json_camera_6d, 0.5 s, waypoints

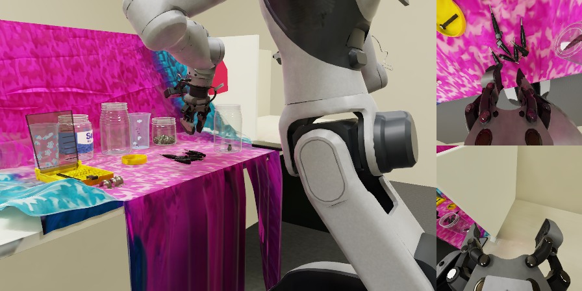R 237 -371 1605, -93 23 28, 25 -15 96, 121. L -76 -49 1175, -15 91 40, 77 -14 63, 27. Camera 274, 0 -98 -19
{"right": {"position": [0.237, -0.371, 1.605], "rotation": [-0.261, -0.962, -0.083, 0.247, -0.149, 0.957], "gripper": 0.121}, "left": {"position": [-0.076, -0.049, 1.175], "rotation": [-0.624, -0.398, 0.672, 0.766, -0.145, 0.626], "gripper": 0.027}}

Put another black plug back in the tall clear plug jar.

{"right": {"position": [0.237, -0.371, 1.605], "rotation": [-0.261, -0.962, -0.083, 0.247, -0.149, 0.957], "gripper": 0.121}, "left": {"position": [-0.096, -0.004, 1.151], "rotation": [-0.785, -0.242, 0.570, 0.611, -0.147, 0.778], "gripper": 0.028}}
